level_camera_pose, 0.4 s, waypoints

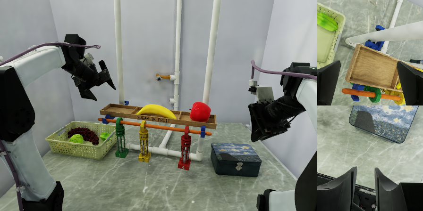R 320 287 491, -17 74 65, 97 -1 26, 25. L -230 199 704, 26 59 77, 87 -49 8, 88. Camera 520, 0 35 94, 100 0 0
R580572373483574565597499526025 L442550426526559577587451508088

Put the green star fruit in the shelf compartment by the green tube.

L424575437518576562570446547088
